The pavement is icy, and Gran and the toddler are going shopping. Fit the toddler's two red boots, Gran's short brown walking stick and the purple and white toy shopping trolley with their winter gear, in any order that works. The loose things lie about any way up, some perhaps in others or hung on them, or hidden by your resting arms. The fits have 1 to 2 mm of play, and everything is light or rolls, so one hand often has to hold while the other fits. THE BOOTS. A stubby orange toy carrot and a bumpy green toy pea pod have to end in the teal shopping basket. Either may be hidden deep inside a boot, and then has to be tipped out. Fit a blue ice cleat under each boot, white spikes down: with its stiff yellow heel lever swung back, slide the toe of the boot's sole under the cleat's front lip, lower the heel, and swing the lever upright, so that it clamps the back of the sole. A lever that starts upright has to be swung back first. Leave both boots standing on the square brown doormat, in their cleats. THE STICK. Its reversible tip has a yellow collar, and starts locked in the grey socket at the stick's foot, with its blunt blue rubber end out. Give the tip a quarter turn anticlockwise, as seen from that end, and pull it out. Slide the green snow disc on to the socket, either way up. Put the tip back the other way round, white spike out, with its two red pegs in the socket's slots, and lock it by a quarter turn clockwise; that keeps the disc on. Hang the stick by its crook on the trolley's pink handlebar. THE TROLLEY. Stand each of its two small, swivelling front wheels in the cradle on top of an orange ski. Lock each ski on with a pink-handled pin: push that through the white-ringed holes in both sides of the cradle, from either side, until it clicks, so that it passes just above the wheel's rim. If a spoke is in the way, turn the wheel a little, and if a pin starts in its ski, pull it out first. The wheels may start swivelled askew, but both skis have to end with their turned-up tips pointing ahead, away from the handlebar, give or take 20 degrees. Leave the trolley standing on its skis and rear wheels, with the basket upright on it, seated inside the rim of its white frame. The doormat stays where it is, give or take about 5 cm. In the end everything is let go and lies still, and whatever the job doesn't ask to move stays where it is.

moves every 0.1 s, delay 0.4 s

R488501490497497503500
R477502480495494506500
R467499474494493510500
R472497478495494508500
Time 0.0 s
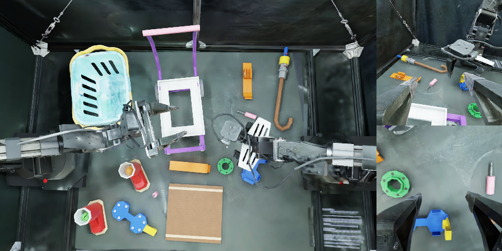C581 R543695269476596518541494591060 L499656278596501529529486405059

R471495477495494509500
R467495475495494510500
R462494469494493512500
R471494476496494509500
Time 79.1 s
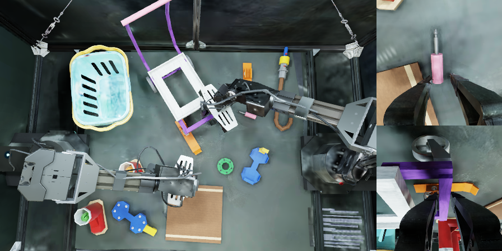C581 R516699285472594481552498415014 L493713237475597504523502597020

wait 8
L500503500
L499506501
L500507502
L499506502
hold
L501499501
L503497501
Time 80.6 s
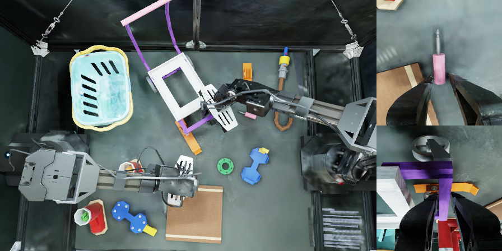C581 R516699285472594481552498415014 L492715237474596504523502597019

L502497501
L501498500
L502498500
L502498500
L502498500
L501498501
L501498500
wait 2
L501498500
hold
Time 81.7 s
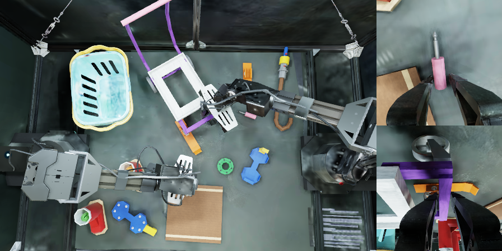C581 R516699285472594481552498415014 L492716237474597504523502597019

hold
hold
hold
L501498499
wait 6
L500500500501499500481
L500501499500499500481
L500500499500500500486
L500500500500500500486
L500500500500500500486
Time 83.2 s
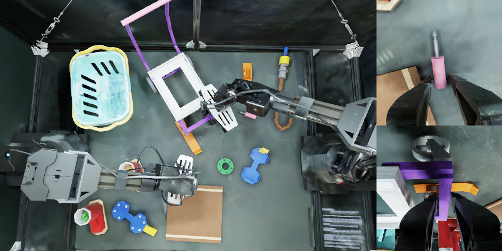C581 R516699285472594481552498415014 L492716237474597504523502597014

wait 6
L500491500
L500480500
L501472499
L501471500
L501481500
L501491499
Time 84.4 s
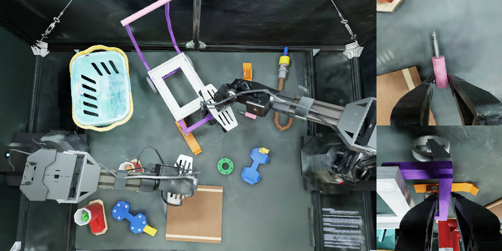C581 R516699285472594481552498415014 L492713238474596504523502597014

L501497499
L501498500
L501498499
hold
